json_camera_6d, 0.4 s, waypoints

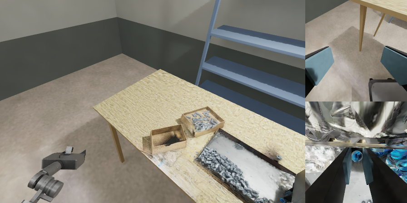R 634 440 671, 0 74 67, -66 50 -55, 17. L -420 282 793, -3 1 100, 100 4 3, 82. Base. Camera 795, 0 -74 -67
{"right": {"position": [0.634, 0.440, 0.671], "rotation": [0.749, 0.445, -0.492, -0.663, 0.505, -0.553], "gripper": 0.017}, "left": {"position": [-0.420, 0.282, 0.793], "rotation": [0.038, -0.999, 0.015, 0.999, 0.038, 0.034], "gripper": 0.082}, "base": [0.000, 0.000, 0.000]}

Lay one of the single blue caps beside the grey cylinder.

{"right": {"position": [0.610, 0.411, 0.643], "rotation": [0.746, 0.446, -0.494, -0.666, 0.504, -0.551], "gripper": 0.000}, "left": {"position": [-0.420, 0.282, 0.793], "rotation": [0.038, -0.999, 0.014, 0.999, 0.039, 0.035], "gripper": 0.082}, "base": [0.000, 0.000, 0.000]}
